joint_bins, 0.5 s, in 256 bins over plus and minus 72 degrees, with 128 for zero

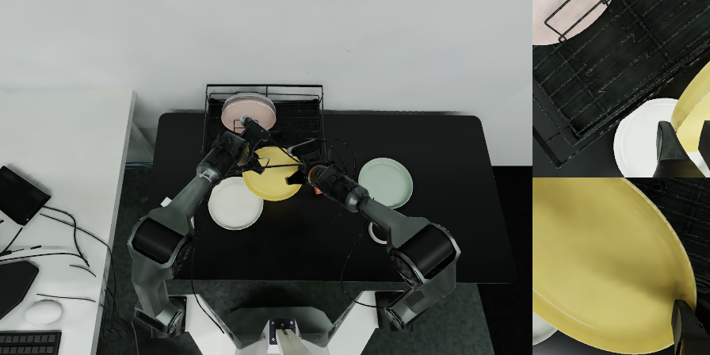R joints 35 105 -65 -17 25 29, 380 -76 184, 46 19 -87, 33 -95 -3, 4. L joints -28 113 -88 3 52 10, 408 88 215, 27 -10 -96, -65 -75 -11, 22. Camera 30 40 1094, 34 -1 -94, -3 -100 0

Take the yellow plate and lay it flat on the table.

120 134 128 173 149 75 0 148 118 155 121 120 148 97
